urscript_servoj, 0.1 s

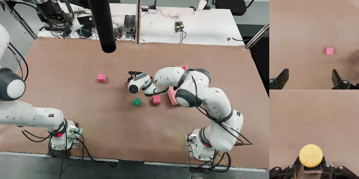R joints 55 42 -3 -101 -79 146 124, 496 0 37, 70 -1 -71, -1 -100 1, 41. L joints 1 -9 -7 -89 -1 85 -9, 507 472 562, 8 0 -100, 5 -100 1, 85. Camera -174 -23 1133, 45 2 -89, 6 -100 1
servoj([0.9639, 0.7412, -0.0553, -1.7549, -1.3828, 2.5466, 2.1674]) # right
rq_move(132) # right
servoj([0.0141, -0.1639, -0.1305, -1.5543, -0.0185, 1.4898, -0.1530]) # left
rq_move(1) # left

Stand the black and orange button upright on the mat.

servoj([0.9879, 0.7744, -0.0739, -1.7311, -1.4356, 2.5525, 2.2109]) # right
rq_move(253) # right
